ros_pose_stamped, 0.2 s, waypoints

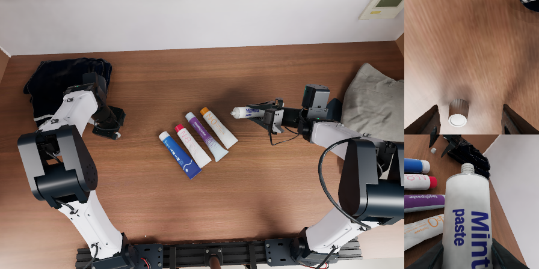R 398 -129 134, 29 94 -19, 77 -11 63, 30. L 401 317 19, 1 0 -100, 95 -30 1, 50. Camera 72 27 796, 36 -1 -93, -4 -100 -1
right_pose: {position: {x: 0.3982, y: -0.1292, z: 0.1338}, orientation: {x: -0.428, y: -0.641, z: -0.611, w: 0.180}}
right_gripper: {position: 0.0303}
left_pose: {position: {x: 0.4011, y: 0.3166, z: 0.0195}, orientation: {x: 0.806, y: 0.592, z: 0.003, w: 0.002}}
left_gripper: {position: 0.0501}

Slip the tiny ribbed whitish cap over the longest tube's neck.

right_pose: {position: {x: 0.3981, y: -0.1292, z: 0.1337}, orientation: {x: -0.424, y: -0.645, z: -0.611, w: 0.177}}
right_gripper: {position: 0.0137}
left_pose: {position: {x: 0.3912, y: 0.3140, z: 0.0133}, orientation: {x: 0.810, y: 0.586, z: -0.008, w: 0.000}}
left_gripper: {position: 0.0497}
